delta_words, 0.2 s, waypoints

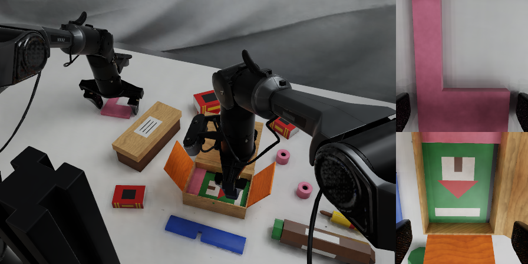R 75 530 405, 7 100 0, 27 -2 96, 91. L -216 600 683, 3 99 16, 98 0 -22, 95. Camera 616, 0 72 70, 100 0 0

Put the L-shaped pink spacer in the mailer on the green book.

R tipaway 0 open 1 L down 1 tipaway 0 close 27
